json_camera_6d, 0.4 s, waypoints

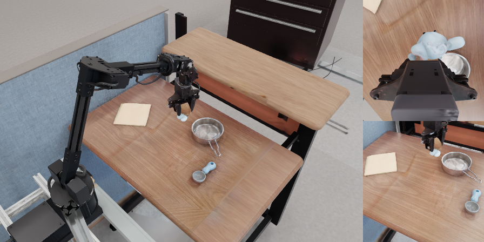R 7 -36 955, -2 72 69, 88 -31 35, 33. Camera 729, 0 -72 -69
{"arm": {"position": [0.007, -0.036, 0.955], "rotation": [-0.468, -0.615, 0.634, 0.883, -0.311, 0.350], "gripper": 0.033}}

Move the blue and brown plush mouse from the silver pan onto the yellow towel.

{"arm": {"position": [-0.135, -0.060, 0.995], "rotation": [-0.484, -0.611, 0.626, 0.875, -0.333, 0.352], "gripper": 0.026}}
